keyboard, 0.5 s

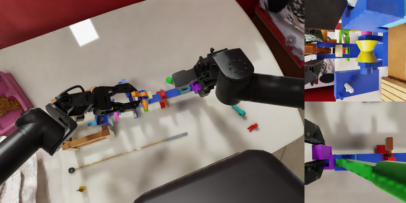R 184 848 267, 0 100 0, -32 0 95, 27. L -52 772 214, 82 51 26, -31 0 95, 34. Camera 942, 0 97 24, 100 0 0

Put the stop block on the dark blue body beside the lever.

R> a1 w4 x27 L> x34
